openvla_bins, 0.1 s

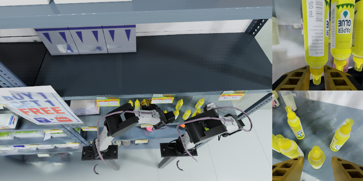R 388 133 944, -31 -40 86, 93 -33 18, 43. L 54 73 986, -36 -61 70, -93 32 -20, 19. Camera 984, -1 -52 -85

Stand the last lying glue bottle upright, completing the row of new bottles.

127 127 130 128 127 128 117 128 128 129 128 128 128 17
